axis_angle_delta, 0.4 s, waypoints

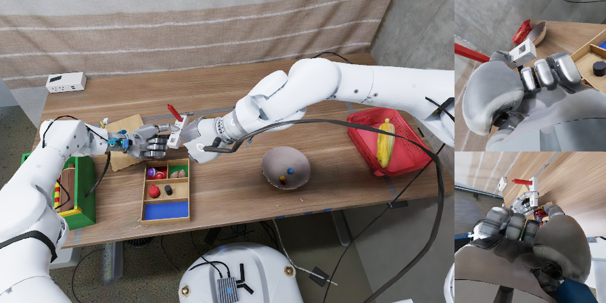R 474 68 269, 75 -2 -67, 12 -98 16, 10, tips -44 -153 229, -44 -170 231, -20 -142 134, 1 -143 131, 21 -149 124. L 598 141 171, -20 -95 22, 1 -23 -97, 19, tips -63 151 217, -63 179 218, -32 149 122, -11 150 120, 9 156 113. Camera 68 86 850, 53 -10 -84, -18 -98 0

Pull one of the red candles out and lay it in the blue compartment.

right position: 0.0 0.0 0.0; rotation: -0.09 0.90 -0.43 0.1; gripper: 0.0; thumb: 0.0 0.0 0.0; index: 0.0 0.1 0.0; ring: 0.0 0.0 0.0
left position: 2.7 5.7 -0.5; rotation: 0.11 -0.03 0.99 7.6; gripper: 0.0; little: 0.0 0.0 0.0
